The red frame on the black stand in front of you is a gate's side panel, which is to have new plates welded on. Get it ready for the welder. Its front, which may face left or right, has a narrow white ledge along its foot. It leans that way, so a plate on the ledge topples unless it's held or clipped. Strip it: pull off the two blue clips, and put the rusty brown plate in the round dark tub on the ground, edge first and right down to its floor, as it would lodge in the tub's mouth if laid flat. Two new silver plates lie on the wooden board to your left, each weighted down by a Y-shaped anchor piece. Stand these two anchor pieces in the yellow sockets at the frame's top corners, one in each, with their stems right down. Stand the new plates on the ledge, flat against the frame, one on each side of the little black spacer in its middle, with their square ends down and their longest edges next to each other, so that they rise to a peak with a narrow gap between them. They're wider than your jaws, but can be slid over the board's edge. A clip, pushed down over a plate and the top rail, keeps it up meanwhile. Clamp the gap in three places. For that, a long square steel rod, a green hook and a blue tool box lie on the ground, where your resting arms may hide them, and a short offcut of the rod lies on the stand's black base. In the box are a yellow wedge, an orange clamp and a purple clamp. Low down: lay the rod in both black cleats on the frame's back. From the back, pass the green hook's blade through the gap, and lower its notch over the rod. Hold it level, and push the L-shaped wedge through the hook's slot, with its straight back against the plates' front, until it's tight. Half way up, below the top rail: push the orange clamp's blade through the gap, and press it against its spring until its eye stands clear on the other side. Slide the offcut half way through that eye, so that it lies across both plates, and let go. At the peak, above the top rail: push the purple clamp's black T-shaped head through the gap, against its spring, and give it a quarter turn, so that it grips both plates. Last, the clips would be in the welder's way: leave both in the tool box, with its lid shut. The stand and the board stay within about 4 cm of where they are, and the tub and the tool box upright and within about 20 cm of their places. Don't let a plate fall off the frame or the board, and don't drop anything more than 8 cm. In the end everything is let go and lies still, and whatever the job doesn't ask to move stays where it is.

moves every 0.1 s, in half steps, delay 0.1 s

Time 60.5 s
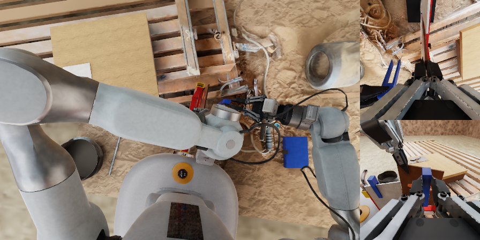C585 R535675280405521524525500597014e622662174 L518679277501595531403493524004e437573273

R501518467 L515452505
R503522456502498502490 L513438501
R503532446 L520420508e492444463
R501522465e508478470 L515448505e501448465
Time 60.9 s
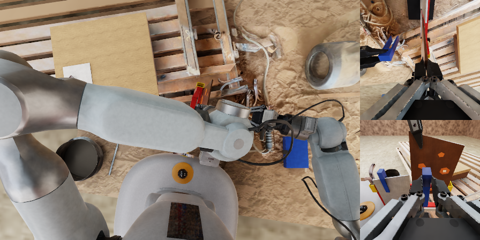C585 R536680272405520524524499597014e623659167 L519668277501595530403493524004e435566268

R499508486e506484489 L506450511
R497502497 L495442505
R497502497 L500436510e480460461
R497500497 L478460513501498496497e465462458
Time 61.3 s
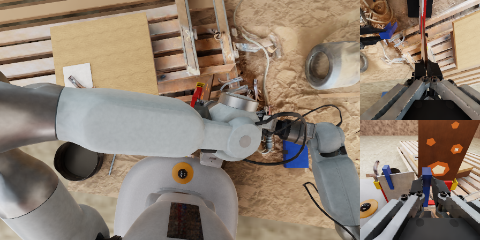C585 R536681271405520524524499597014e624657165 L518657279501595530403494524004e430559262

L448482517
L439492513498498498497
L446512497495492495497e447492472
L448530488492484493497e455492473
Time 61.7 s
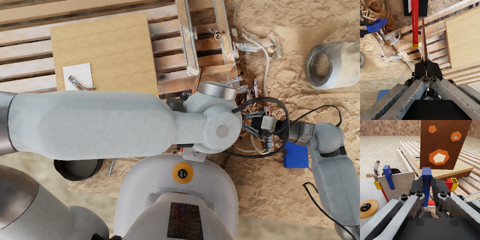C585 R535681271405520523524499597014e624657165 L506655282502596529402496519004e420556256

L445538483493482495497
L451542482492482493497
L455544479490482492497
L452548477490482492497e457516489
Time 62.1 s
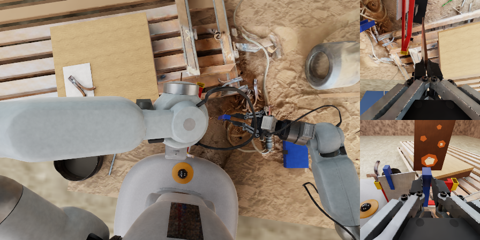C585 R535681271405520523524499597014e624657165 L495664279501597523400500505004e411557253

L472530483495490495497e475504489
L470528484495488497497
L464536483492482493497
L453548479490480492497
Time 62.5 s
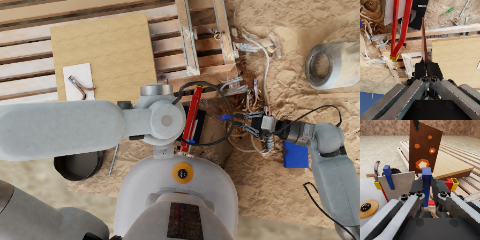C585 R535681271405520523524499597014e624657165 L486671276502598519400503492004e403561251

L472530485495490495497
L472530483495490495497
L464538483492484493497
L452548477491480494497
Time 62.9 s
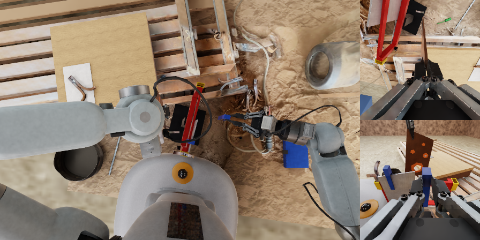C585 R535681271405520523524499597014e624657165 L477678273503599514402506481004e395566248

L475528487495488495497
L474528485494488493497
L462538486492482491497
L452548477491480494497
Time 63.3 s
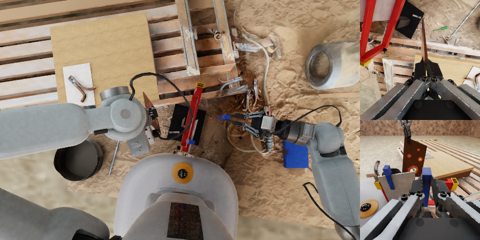C585 R535681271405520523524499597014e624657165 L469686270505599509405508468004e386573245

L475530487495488495497
L475528487495488495497
L463536488494484493497
L453546479490480492497
